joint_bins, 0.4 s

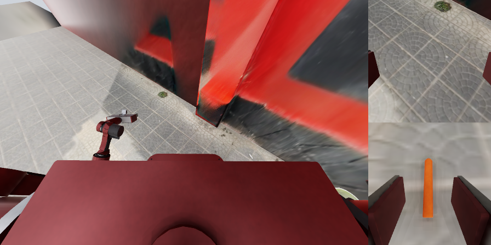R joints 99 -54 -117 11 13 -35 63, 115 -882 43, 51 -48 -71, -68 -74 1, 40. L joints -86 -88 108 -125 14 75 -18, 565 424 444, 74 2 -67, 3 -100 0, 92. Torso joints 193. Base. Camera 96 -1 1084, 53 1 -84, 1 -100 -1

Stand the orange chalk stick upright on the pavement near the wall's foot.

128 127 122 128 134 129 128 106 126 128 129 125 128 134 128 254 122 128 128 128
